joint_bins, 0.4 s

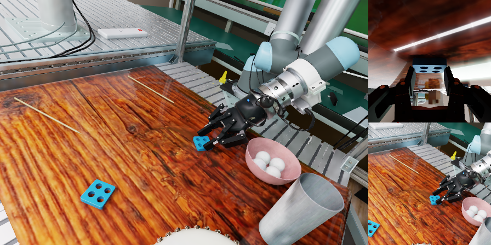R joints 23 -102 154 -172 -125 -135, 376 67 19, 61 -36 -71, 51 86 0, 45. Camera 753 242 364, -66 -45 -60, -67 71 21

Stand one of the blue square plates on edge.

126 113 121 150 131 129 97
